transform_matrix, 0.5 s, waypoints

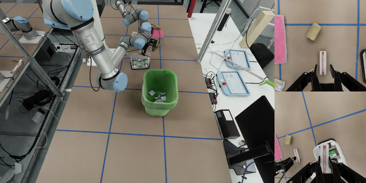R 430 -80 137, -2 21 -98, -25 -95 -20, 31. L 416 169 62, 0 0 -100, 0 -100 0, 49. Camera 425 -1125 1021, -4 57 -82, 100 5 -1
right matrix: 0.967 -0.255 -0.018 0.430 -0.245 -0.946 0.214 -0.080 -0.072 -0.202 -0.977 0.137; gripper: 0.031
left matrix: 1.000 -0.002 0.004 0.416 -0.002 -1.000 0.000 0.169 0.004 0.000 -1.000 0.062; gripper: 0.049

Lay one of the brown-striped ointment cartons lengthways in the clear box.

right matrix: 0.990 0.133 -0.038 0.389 0.139 -0.952 0.272 -0.076 0.000 -0.275 -0.962 0.145; gripper: 0.030
left matrix: 1.000 -0.002 0.003 0.416 -0.002 -1.000 0.000 0.169 0.003 0.000 -1.000 0.062
